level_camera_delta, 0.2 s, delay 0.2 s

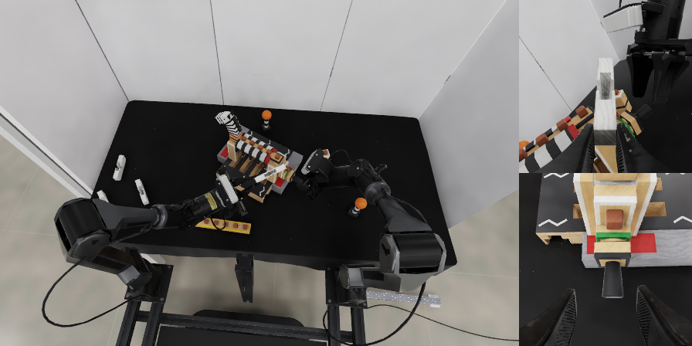R 157 806 437, -55 77 33, 52 1 85, 46. L -3 737 395, 84 9 54, 44 45 -77, 15. Camera 922, 2 87 50, 100 -2 0

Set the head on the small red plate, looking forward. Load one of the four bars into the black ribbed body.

R503501503500502500501 L500500500500500500485
